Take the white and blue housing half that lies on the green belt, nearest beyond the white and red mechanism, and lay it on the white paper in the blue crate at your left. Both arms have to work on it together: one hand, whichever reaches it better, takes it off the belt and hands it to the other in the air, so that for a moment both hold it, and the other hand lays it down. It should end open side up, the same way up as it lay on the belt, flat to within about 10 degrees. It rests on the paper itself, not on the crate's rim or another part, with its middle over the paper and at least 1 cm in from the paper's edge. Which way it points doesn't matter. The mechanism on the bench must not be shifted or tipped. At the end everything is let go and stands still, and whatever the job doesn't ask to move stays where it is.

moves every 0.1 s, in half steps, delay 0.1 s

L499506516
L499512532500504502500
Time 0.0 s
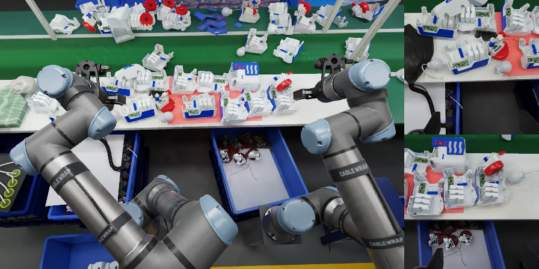C561 R597669382499587549600499504088 L416671377502588547600499499088

L498528569502508502500
L497540599501512504500
L498558640501516506500
L499570672503520507500
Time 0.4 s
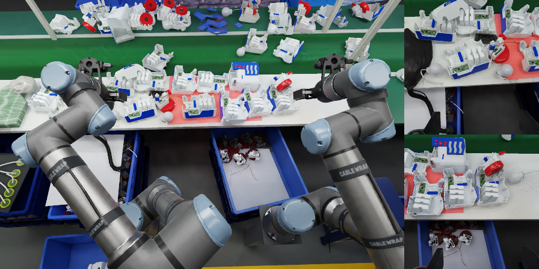C561 R597669382499587549600499504088 L415675386502588547600500496088

L499580697503522509500
L498586711503524509500
L499588721502524511495
L500590723502524511495
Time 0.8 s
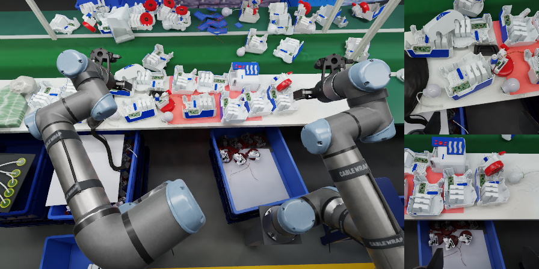C561 R597669382499587549600499504088 L415684409504588547599503487088

L500592725504524511494
L500592727505524509490
L500592727505524509500
L500592727503526509500
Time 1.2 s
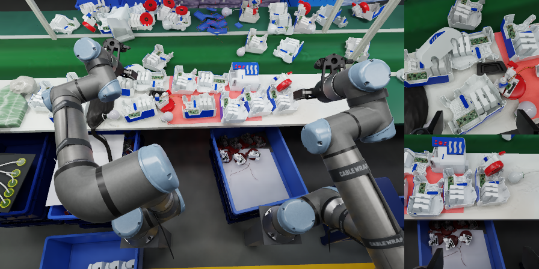C561 R597669382499587549600499504088 L414693433504588548597507478082

L498594727502526511500
L498596727502526511500
L498598725502524511500
L498602723505524509500
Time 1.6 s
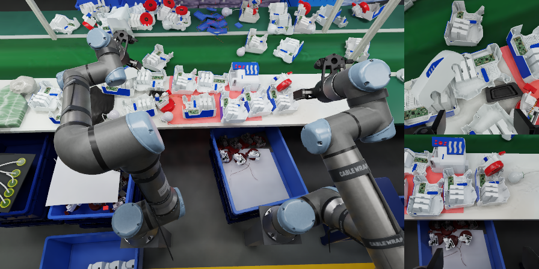C561 R597669382499587549600499504088 L414706463506587548594512467078

L501606721505524509500
L501610719503522509500
L502616715503522509500
L504622712503520509500
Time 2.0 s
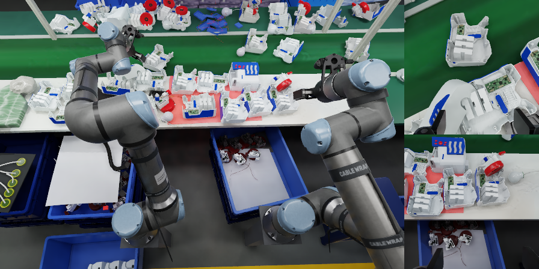C561 R597669382499587549600499504088 L414716486508587549590515459078

L506634700503518509495
L508642690501516506495
L509640662501514504493
L511636636501510504490
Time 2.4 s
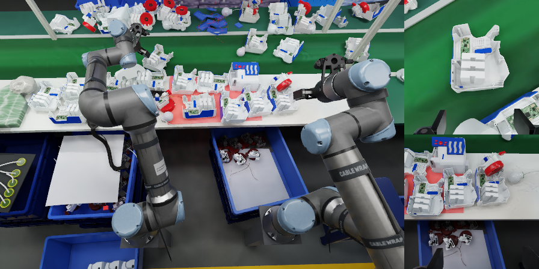C561 R597669382499587549600499504088 L414731511509587549586518452076

L509614599500506502500
L510592571
L507564544
L504540525
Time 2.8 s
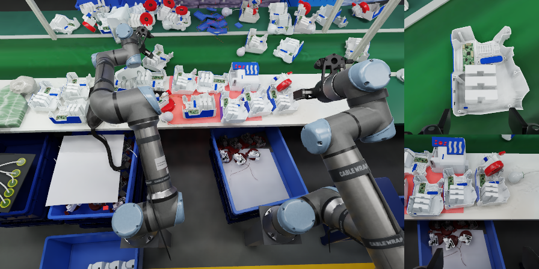C561 R597669382499587549600499504088 L415745525509587549584520450068

L502522513
L501512506
L502506502
hold
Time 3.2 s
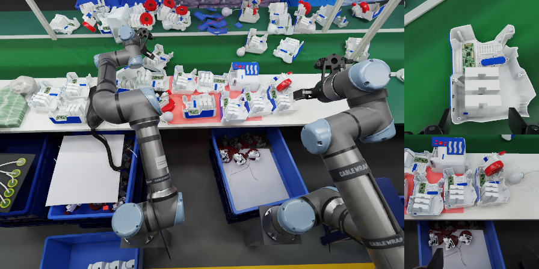C561 R597669382499587549600499504088 L416749527509587549584519449068

hold
hold
L498496498
L498496498
L498496498
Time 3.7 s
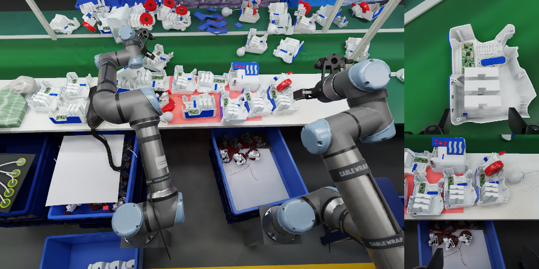C561 R597669382499587549600499504088 L416750527509587549584519449068

L498494500
L498492500
L498494502
hold
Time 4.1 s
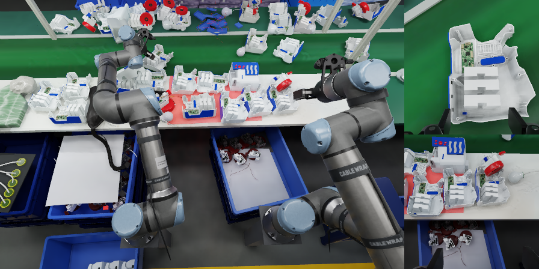C561 R597669382499587549600499504088 L416749527509587549584519449068

hold
hold
hold
hold
hold
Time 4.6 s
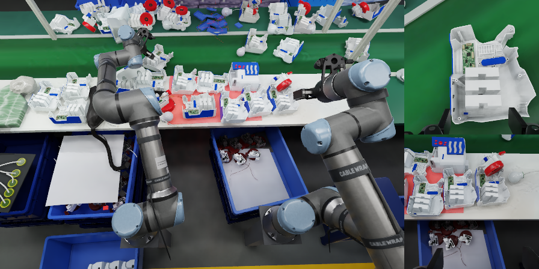C561 R597669382499587549600499504088 L416749527509587549584519449068

L502504500
L502506498
L502506498
L502506498
L507520505
L514534515500498502500
L518556527
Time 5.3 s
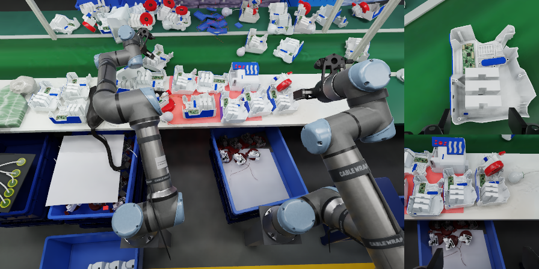C561 R597669382499587549600499504088 L416750527509587549584519449068

L522570540
L519574544
L515574543
L512564539
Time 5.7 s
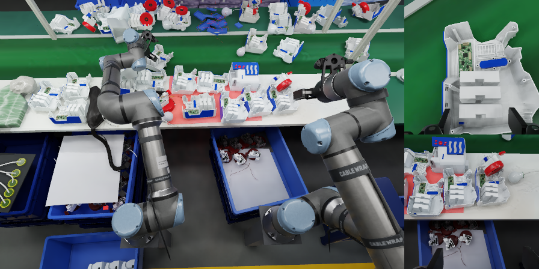C561 R597669382499587549600499504088 L418757531508587549584520450068

L508556534
L505546527
L504540525
L503528517
